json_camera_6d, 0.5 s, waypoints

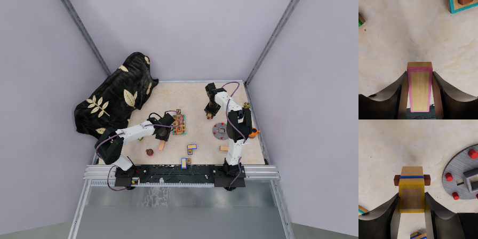R 221 -37 1033, 16 31 94, 81 50 -30, 31. L -103 132 979, 10 25 96, 96 23 -16, 31. Camera 979, -2 -48 -88
{"right": {"position": [0.221, -0.037, 1.033], "rotation": [0.558, -0.813, 0.167, 0.813, 0.496, -0.305], "gripper": 0.031}, "left": {"position": [-0.103, 0.132, 0.979], "rotation": [0.258, -0.941, 0.220, 0.961, 0.226, -0.158], "gripper": 0.031}}

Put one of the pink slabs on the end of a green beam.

{"right": {"position": [0.083, 0.007, 0.960], "rotation": [0.202, -0.944, 0.261, 0.977, 0.176, -0.120], "gripper": 0.000}, "left": {"position": [-0.180, 0.049, 1.013], "rotation": [-0.190, -0.967, 0.168, 0.982, -0.190, 0.016], "gripper": 0.000}}
